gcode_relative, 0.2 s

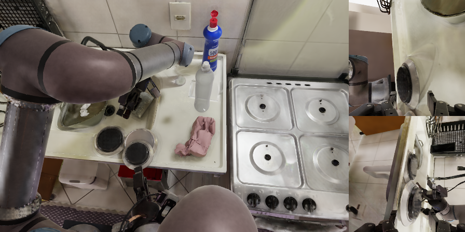R 228 155 153, 86 34 -38, 35 14 93, 52. L 457 275 110, -88 33 -34, 32 -12 -94, 51. Camera 77 -1 835, 47 10 -88, 11 -99 -5

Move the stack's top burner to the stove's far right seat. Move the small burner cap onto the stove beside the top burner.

T1 G91 G1 X2.2 Y0.8 Z-1.0 A0.0 B0.0 C0.0 S52.6
T2 G91 G1 X-2.2 Y0.8 Z-0.2
